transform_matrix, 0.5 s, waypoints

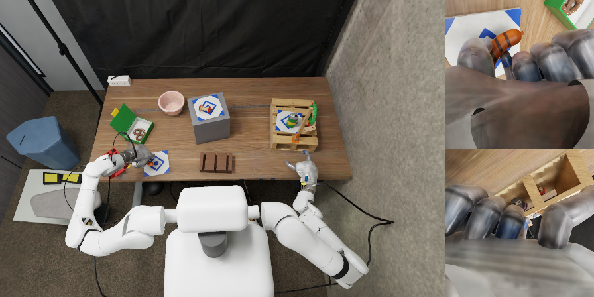R 387 -424 90, 72 44 -53, -45 88 12, 95, tips -57 -118 216, -67 -232 217, -19 -163 137, 1 -167 131, 22 -172 125. L 427 365 62, 17 19 -97, 80 -60 2, 17, tips -40 148 213, -42 189 216, -11 152 136, 10 155 132, 31 158 127. Camera -188 -30 1350, 46 -1 -89, -4 -100 -1
right matrix: -0.523 -0.455 0.721 0.387 -0.158 0.883 0.442 -0.424 -0.838 0.117 -0.533 0.090; gripper: 0.095; thumb: -0.057 -0.118 0.216; index: -0.067 -0.232 0.217; middle: -0.019 -0.163 0.137; ring: 0.001 -0.167 0.131; little: 0.022 -0.172 0.125
left matrix: 0.577 0.799 0.170 0.427 0.775 -0.601 0.194 0.365 0.257 0.020 -0.966 0.062; gripper: 0.017; thumb: -0.040 0.148 0.213; index: -0.042 0.189 0.216; middle: -0.011 0.152 0.136; ring: 0.010 0.155 0.132; little: 0.031 0.158 0.127

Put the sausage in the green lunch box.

right matrix: -0.524 -0.454 0.721 0.387 -0.157 0.883 0.443 -0.424 -0.837 0.119 -0.534 0.090
left matrix: 0.188 0.914 0.361 0.614 0.976 -0.216 0.038 0.398 0.113 0.345 -0.932 0.085; gripper: 0.000; thumb: -0.040 0.147 0.213; index: -0.041 0.189 0.216
